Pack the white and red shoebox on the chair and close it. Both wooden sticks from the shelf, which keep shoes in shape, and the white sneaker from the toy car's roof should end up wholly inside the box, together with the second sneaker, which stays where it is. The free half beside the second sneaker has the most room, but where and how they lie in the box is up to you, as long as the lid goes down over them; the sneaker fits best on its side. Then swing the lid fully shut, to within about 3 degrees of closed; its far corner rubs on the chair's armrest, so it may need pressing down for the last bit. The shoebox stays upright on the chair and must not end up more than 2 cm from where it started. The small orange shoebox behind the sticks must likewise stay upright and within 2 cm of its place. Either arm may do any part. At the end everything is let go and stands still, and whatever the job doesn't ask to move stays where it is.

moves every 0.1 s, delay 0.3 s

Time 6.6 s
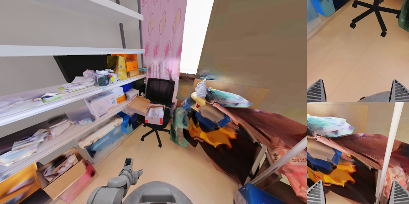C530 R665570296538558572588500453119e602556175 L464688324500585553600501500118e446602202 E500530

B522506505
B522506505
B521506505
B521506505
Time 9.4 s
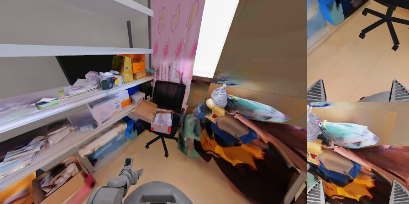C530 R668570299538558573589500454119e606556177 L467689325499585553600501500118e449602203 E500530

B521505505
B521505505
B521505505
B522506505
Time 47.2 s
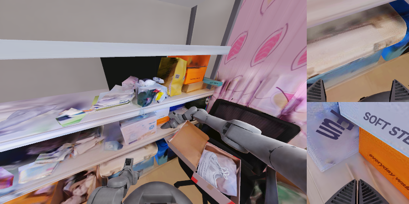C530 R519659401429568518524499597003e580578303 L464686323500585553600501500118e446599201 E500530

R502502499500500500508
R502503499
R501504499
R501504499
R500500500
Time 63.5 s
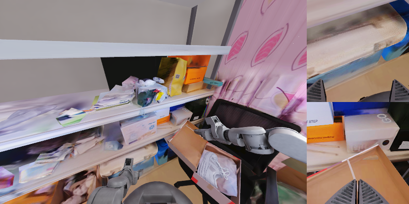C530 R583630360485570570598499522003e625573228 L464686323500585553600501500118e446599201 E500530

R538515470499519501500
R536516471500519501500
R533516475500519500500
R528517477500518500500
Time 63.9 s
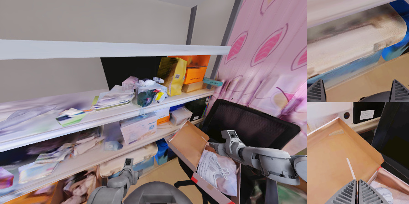C530 R600638344503573568600499496003e616578209 L464686323500585553600501500118e446599201 E500530

R528518479500518500500
R530521478500519500500e466518488
R531522479501520500500e461521491
R529523480501520500500
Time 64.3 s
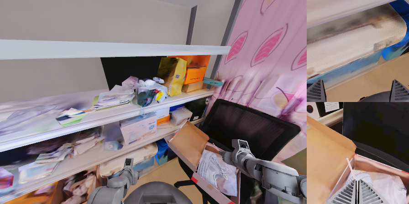C530 R615646333523574564594500467003e605582198 L464686323500585553600501500118e446599201 E500530

R527522482501519500500
R525521484501518500500
R519523489501514500500e463520508
R514525493501511500500e461520511
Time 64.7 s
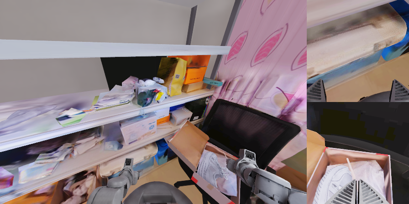C530 R627656323539574555582499442003e592588194 L464686323500585553600501500118e446599201 E500530

R504529497500508501500
R501529500500506501500
R501523503501504500500e476511511
R501518503501503500500e474510511
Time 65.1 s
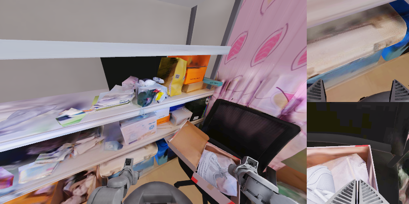C530 R634666318549574546569499428003e579595197 L464686323500585553600501500118e446599201 E500530

R497514502
R497510503501501500500
R499505503e485505507
R500503503e483505508
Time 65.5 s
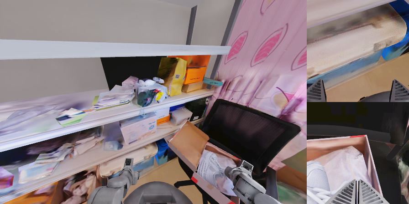C530 R635675317551574544565500424003e571598200 L464686323500585553600501500118e446599201 E500530

R499502502
hold
R501498501
R501498501
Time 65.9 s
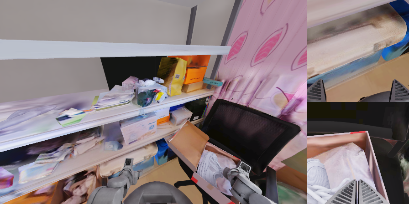C530 R634678318552574544565500424003e566600202 L464686323500585553600501500118e446599201 E500530

hold
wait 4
R500500501500501500524
R500500501500501500524
R500500500499500500514
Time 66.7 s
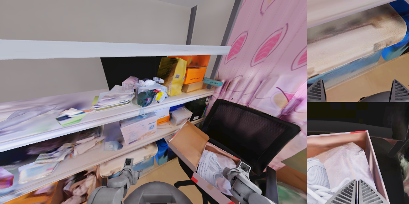C530 R634678318552574544565500424003e566600202 L464686323500585553600501500118e446599201 E500530

hold
hold
hold
hold
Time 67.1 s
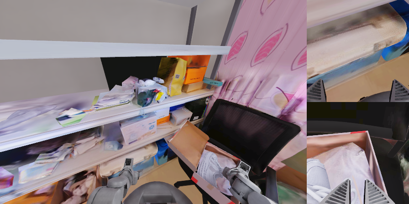C530 R634678318552574543564500424025e565600203 L464686323500585553600501500118e446599201 E500530

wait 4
R500488500
R500476500
R497462502e485503506
R494452502e477506514
R487462507501494501500
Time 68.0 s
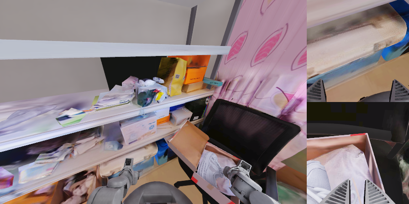C530 R634675318552574543564500423026e565600203 L464686323500585553600501500118e446599201 E500530

R484475510501487500500
R483482509500483500500e512495490
R480484510499481500500e516495491
R477486511499480500500
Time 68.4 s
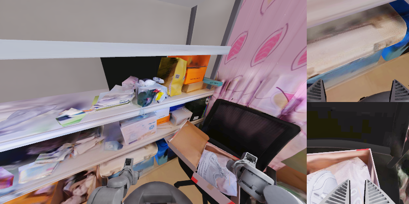C530 R632658320549573547569500427026e563601206 L464686323500585553600501500118e446599201 E500530

R477486512500480499500
R479488510500481499500
R480489509499482500500
R479489510499482500500
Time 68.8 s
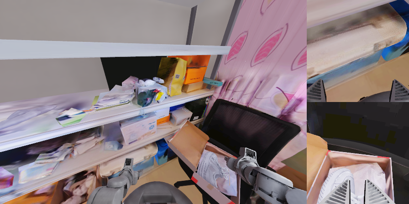C530 R624651326535573559585501448026e572599202 L464686323500585553600501500118e446599201 E500530

R477488512499481499500e546480495
R478490512499481499500e547477497
R481491512500482499500
R479491512500482499500
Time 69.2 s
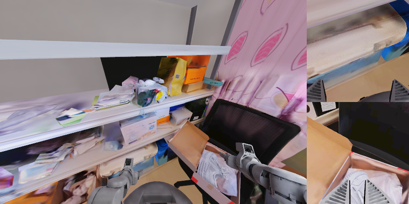C530 R615645331518573566596501472026e586594200 L464686323500585553600501500118e446599201 E500530

R479491513499482499500
R470490521500483499500
R462488528500483499500e532491533
R458488531500484500500e531492540
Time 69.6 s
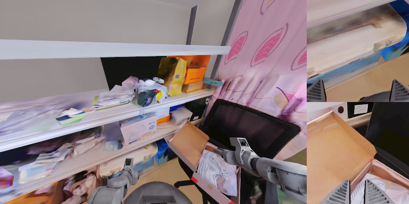C530 R605641337500573569600501499026e602587201 L464686323500585553600501500118e446599201 E500530

R460490531501485499500
R458491533501485499500
R455490537501484500500
R458488538502485500500
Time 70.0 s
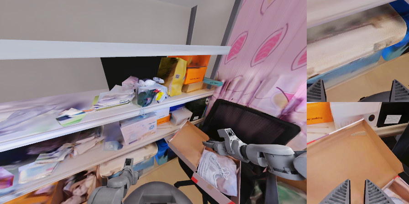C530 R589637347485573567598500522026e614583214 L464686323500585553600501500118e446599201 E500530

R462486537503486500500
R460485538503485500500
R458485541503485499500
R461483546504485499500
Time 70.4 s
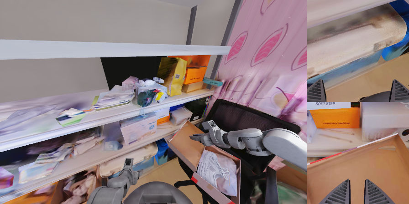C530 R570636359470573561590501543026e621581234 L464686323500585553600501500118e446599201 E500530

R464481550505485500500
R467486551506489501500
R467493548506493503500
R464506545506493504500
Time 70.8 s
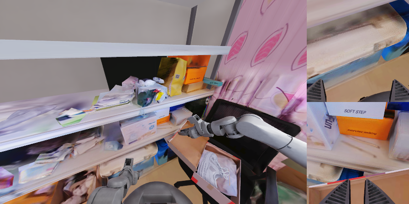C530 R551636370456574551578502563026e622578254 L464686323500585553600501500118e446599201 E500530

R464515545506493504500
R470513539504494503500
R476510534502494502500
R480511533501494501500
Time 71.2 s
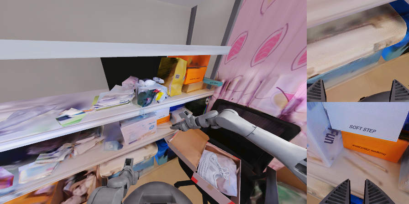C530 R540638384449570550570500571026e616581268 L464686323500585553600501500118e446599201 E500530

R481512534501494500500
R482513533501494500500
R482513531501494500500
R487510522501496500500
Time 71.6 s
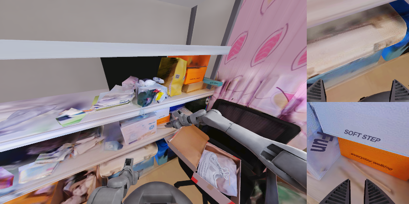C530 R529647399443568546563500578026e604585281 L464686323500585553600501500118e446599201 E500530

R491507514
R495507506500498500500
R496506503
R498504503
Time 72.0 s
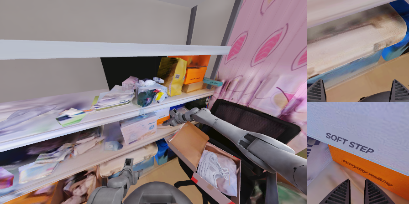C530 R524653409440568543558500582026e594584291 L464686323500585553600501500118e446599201 E500530

R498504501
R499503500
R499502499
R499502499
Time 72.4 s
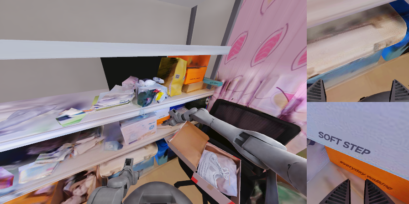C530 R523654411440568542557500582026e591584293 L464686323500585553600501500118e446599201 E500530

R499502499
R499502499
R499502499
R500502499
R500502499
hold
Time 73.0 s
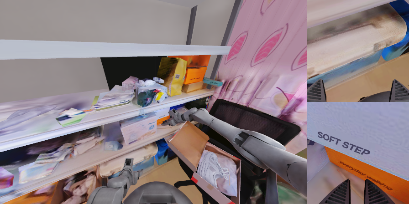C530 R523655411440568542557500582026e590584293 L464686323500585553600501500118e446599201 E500530

hold
R499503498500499500506
R498506497500499500506
R499509498
R500511499
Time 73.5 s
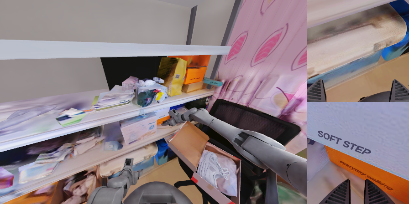C530 R523655411440568541556500583027e590584294 L464686323500585553600501500118e446599201 E500530

R500508498
R499505497
R499505498
R499506498
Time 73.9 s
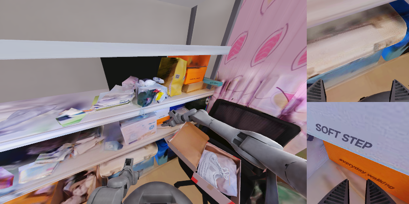C530 R522657411439568541556499583031e589584294 L464686323500585553600501500118e446599201 E500530

R500506498
R500506498
R500506497
R499506497
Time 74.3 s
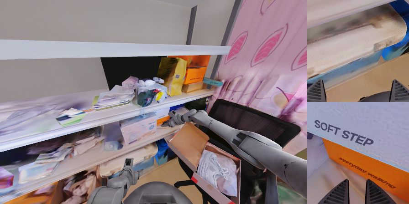C530 R522658411439568541556499583031e589584294 L464686323500585553600501500118e446599201 E500530

R500506492499498499500
R502506487499497499500
R502507489
R503507489
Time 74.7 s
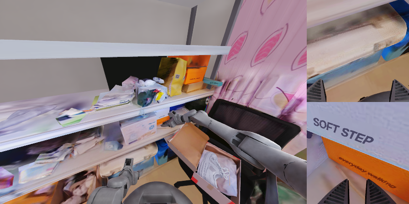C530 R522659411439568541556499583031e589585293 L464686323500585553600501500118e446599201 E500530

R503507487499498500500
R504508486
R504508489499498500500
R504509489
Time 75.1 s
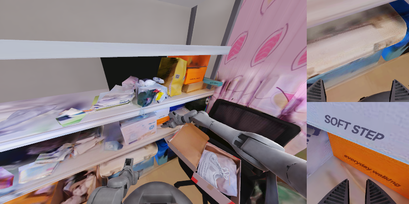C530 R522659408438568540553499585031e590585292 L464686323500585553600501500118e446599201 E500530

R504508488498498499500
R504509487
R504509488
R504510489499499499500
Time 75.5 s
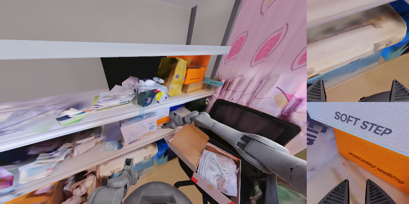C530 R522659406437567539551498586031e592585291 L464686323500585553600501500118e446600201 E500530

R504510490
R504510490
R504510490498499499500
R504510489497499499500
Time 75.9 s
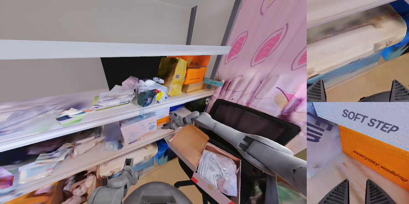C530 R523659404436567538549498587031e594585289 L464686323500585553600501500118e446600201 E500530

R504510489
R504511490
R504511490498499499500
R504511490
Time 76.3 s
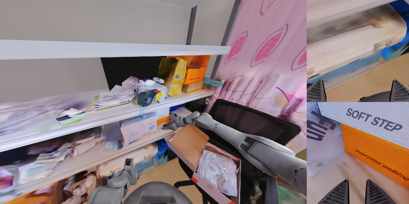C530 R523659402436567537548498588031e594586289 L464686323500585553600501500118e446600201 E500530

R504511490
R504511489
R504511489498499499500
R504511490
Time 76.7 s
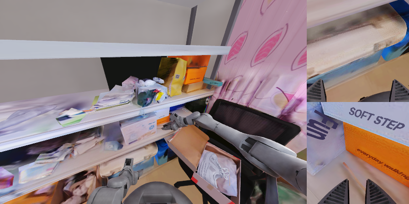C530 R523659401435567537547498588031e595586288 L464686323500585553600501500118e446600201 E500530

R503511492497493499495
R503511493498486499495
R503509497498485498495
R504509499499487497495
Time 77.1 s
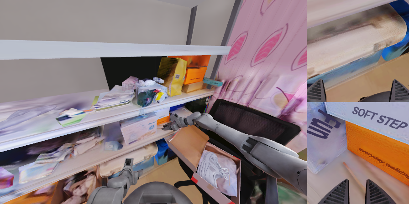C530 R523659400434566535545498589029e594585289 L464686323500585553600501500118e446600201 E500530

R504509500499490497500
R505509501499495498500
R506509501
R506509500500501497495e502502499
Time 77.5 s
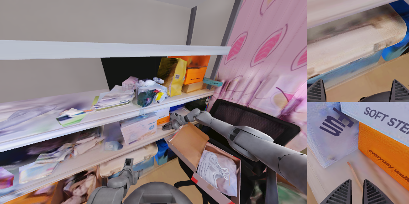C530 R521665401428566520526499596021e584587300 L463691325500585553600501499118e445605203 E500530

R508513500499502497495
R505510498499501498495
R505509499499501498495
R506510499499501498495
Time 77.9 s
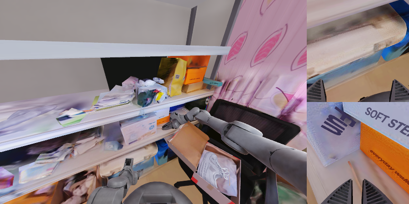C530 R521665401428567518523499597017e579584304 L463691326500585553600501499118e445605203 E500530

R505509499499501499495
R507510498499501498495
R506508499499501498495
R506508499
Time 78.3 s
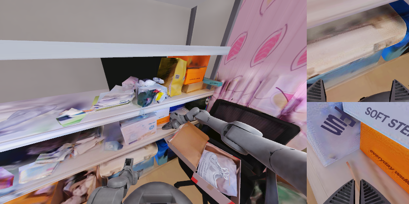C530 R521665401428567518523499597008e578584304 L463691326500585553600501499118e445605203 E500530

R505508498
R505508498
R505508498499501499508
R505508498
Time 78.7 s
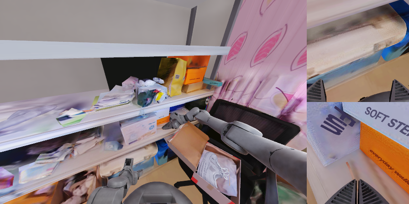C530 R521665401428567518523499597003e578584304 L463691326500585553600501499118e445605203 E500530

R505508498
R505509498
R500500500500500500500
hold
R501502500
R501504499
R501503499
R502503499
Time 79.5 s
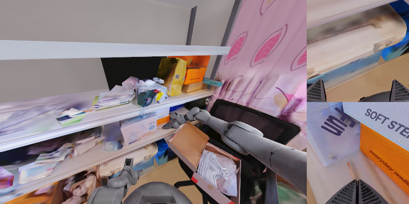C530 R521664401428567518523498597001e579584304 L463691326500585553600501499118e445605203 E500530

R502503500
R501504500
R501503500
R501502500
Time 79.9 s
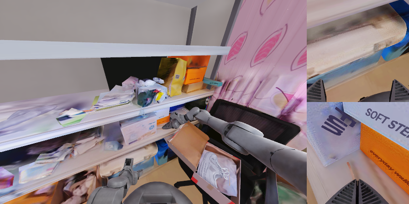C530 R522664401428567518523498597001e579584304 L463691326500585553600501499118e445605203 E500530

R501502499
R501502499
R501503500
R501504500
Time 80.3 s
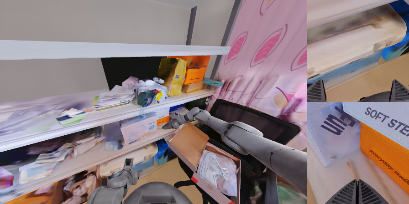C530 R522665401428567518523498597001e579584304 L463691326500585553600501499118e445605203 E500530

R501503500
R501502500
R501502500
R501498499499502500500
